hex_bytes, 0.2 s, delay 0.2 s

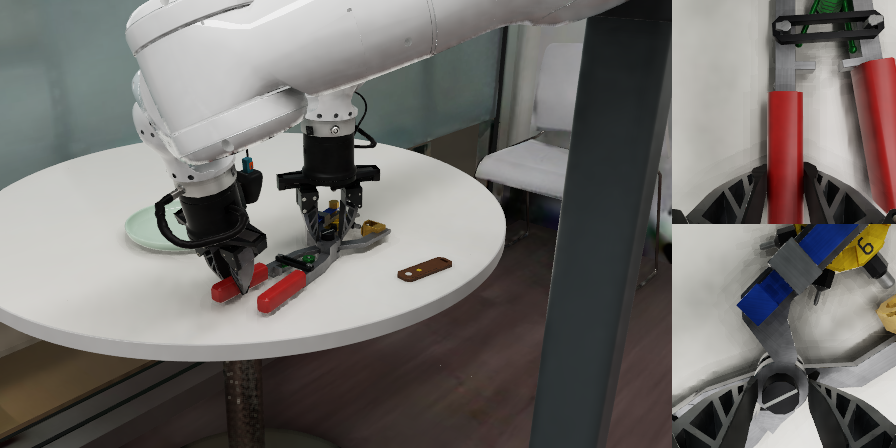R -10 431 967, 0 100 0, 97 0 25, 36. L -133 445 846, 15 97 20, 78 1 -62, 20. Camera 465, 0 39 92, 100 0 0

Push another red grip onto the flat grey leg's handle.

800800800800800800FFF81A80180A800800800FFF
